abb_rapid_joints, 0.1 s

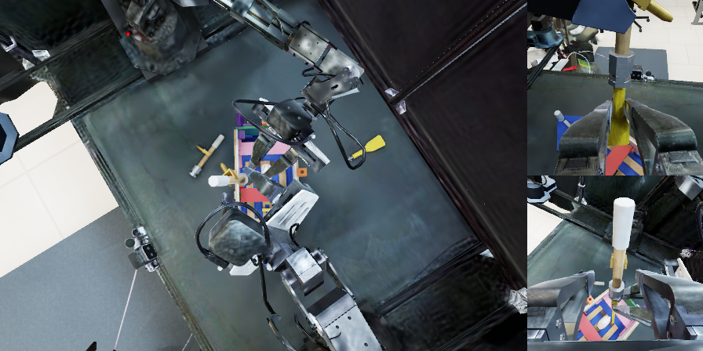R joints -1 -16 11 10 35 -32, -21 -8 377, -9 86 -51, 91 28 31, 46. L joints 28 24 -16 111 -100 -75, 11 0 298, -92 -22 -33, -22 97 -6, 10. Camera -4 -55 863, 5 8 -100, 85 -52 0
T_ROB_R: MoveAbsJ [-1.0,-16.3,10.7,9.9,35.5,-32.2], vmax, fine, tool0;
T_ROB_R: g_MoveTo 45.7;
T_ROB_L: MoveAbsJ [27.7,23.7,-16.3,110.9,-100.1,-75.4], vmax, fine, tool0;
T_ROB_L: g_MoveTo 9.6;

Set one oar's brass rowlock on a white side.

T_ROB_R: MoveAbsJ [-0.7,-15.8,9.1,9.6,35.2,-30.7], vmax, fine, tool0;
T_ROB_R: g_MoveTo 46.4;
T_ROB_L: MoveAbsJ [27.7,23.7,-16.3,110.9,-100.1,-75.3], vmax, fine, tool0;
T_ROB_L: g_MoveTo 0.0;
